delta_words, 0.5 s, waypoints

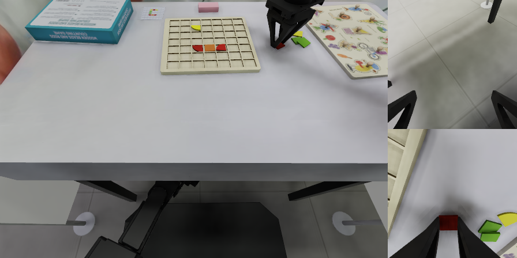R 205 261 396, 1 100 -2, 85 0 53, 23. L -19 651 227, 37 63 68, 83 12 -55, 99. Base. Camera 274, -1 87 49, 100 1 0

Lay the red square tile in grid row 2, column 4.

R left 41 up 19 away 14 tipaway 1 cw 10 close 5 L right 0 B500500500
